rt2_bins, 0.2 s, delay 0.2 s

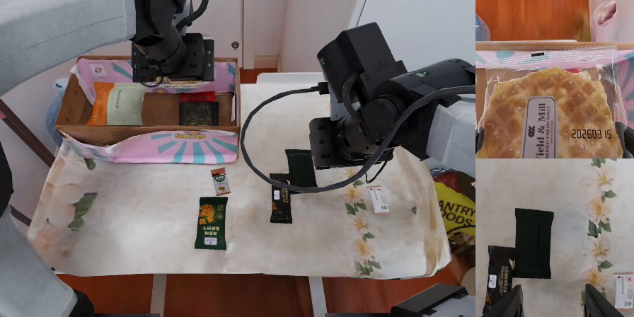R 262 -143 122, 40 1 -92, 9 -100 2, 43. L 418 106 135, 47 -5 -88, -2 -100 4, 84. Camera -25 5 570, 52 0 -86, 0 -100 0

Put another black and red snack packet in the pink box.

0 117 94 120 128 121 120 145 126 128 117 129 129 128 43
